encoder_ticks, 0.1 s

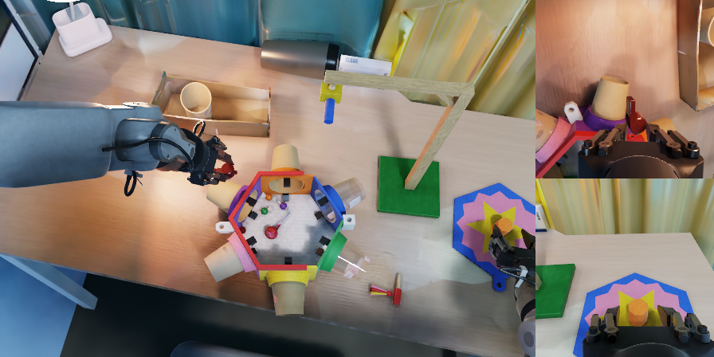R joints 9 20 -95 90 97 18 19, 551 -428 56, 79 0 -62, 0 -100 1, 55. L joints -44 -53 113 -91 131 -10 -19, 544 142 138, 28 -32 -91, 95 -5 31, 28. Camera 120 -13 1089, 40 7 -91, 18 -98 0
2155,2274,969,3076,3151,2250,2264,55,1548,1443,3337,1015,3541,1934,1829,28

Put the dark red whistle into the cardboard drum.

2155,2274,969,3076,3151,2250,2264,56,1544,1407,3330,1006,3564,1952,1819,0
